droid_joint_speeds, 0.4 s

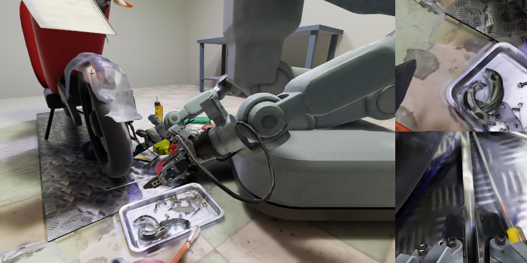R joints -60 77 -2 71 45 -5 27, 521 -146 42, 75 -1 -66, -20 -96 -21, 11. L joints 119 -60 -48 -114 -25 6 15, 301 330 227, 79 -21 -57, -26 -97 0, 101. Camera 196 767 497, -1 -94 -33, -100 1 0

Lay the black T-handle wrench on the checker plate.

[0.09, 0.01, -0.09, -0.21, 0.05, 0.11, -0.10, 1.00, 0.00, 0.00, 0.00, 0.00, 0.00, 0.00, 0.00, 0.00]
